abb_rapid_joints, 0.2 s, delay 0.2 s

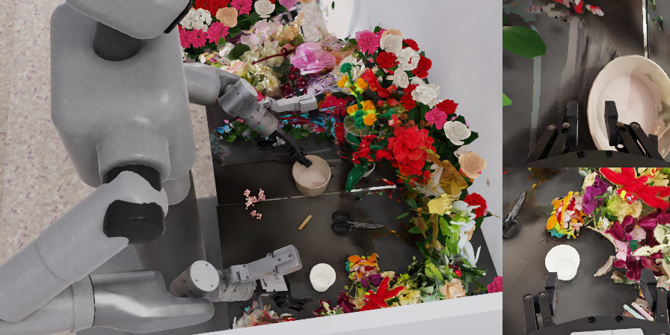R joints -58 14 0 -127 9 14 -1, 262 -225 207, 81 11 -58, 13 -99 -1, 70. L joints 17 10 7 -80 -30 23 -10, 361 165 31, 64 -33 -69, 0 -90 44, 22. Camera 106 -642 1410, 7 50 -86, 99 -14 0
T_ROB_R: MoveAbsJ [-57.7,14.0,0.2,-126.7,9.1,13.9,-0.8], vmax, fine, tool0;
T_ROB_R: g_MoveTo 69.8;
T_ROB_L: MoveAbsJ [17.3,9.5,6.7,-80.4,-29.5,23.1,-9.7], vmax, fine, tool0;
T_ROB_L: g_MoveTo 22.3;

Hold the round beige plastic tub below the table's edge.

T_ROB_L: MoveAbsJ [16.8,9.3,6.9,-79.5,-29.3,22.8,-9.7], vmax, fine, tool0;
T_ROB_L: g_MoveTo 22.4;
